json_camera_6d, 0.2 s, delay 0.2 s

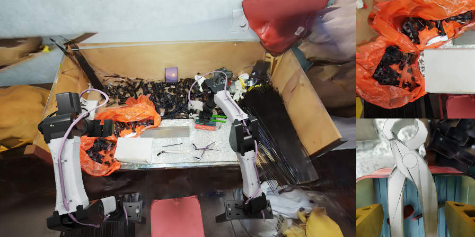R 129 -11 1068, -25 48 84, 14 -84 52, 51. L -317 35 748, -3 6 100, 100 0 2, 94. Camera 972, 0 -51 -86
{"right": {"position": [0.129, -0.011, 1.068], "rotation": [-0.958, -0.249, -0.144, 0.140, -0.841, 0.522], "gripper": 0.051}, "left": {"position": [-0.317, 0.035, 0.748], "rotation": [0.003, -0.998, 0.057, 1.000, 0.004, 0.025], "gripper": 0.094}}

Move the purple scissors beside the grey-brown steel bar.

{"right": {"position": [0.132, -0.018, 1.052], "rotation": [-0.959, -0.246, -0.142, 0.138, -0.841, 0.524], "gripper": 0.052}, "left": {"position": [-0.317, 0.035, 0.748], "rotation": [0.003, -0.998, 0.057, 1.000, 0.004, 0.025], "gripper": 0.094}}
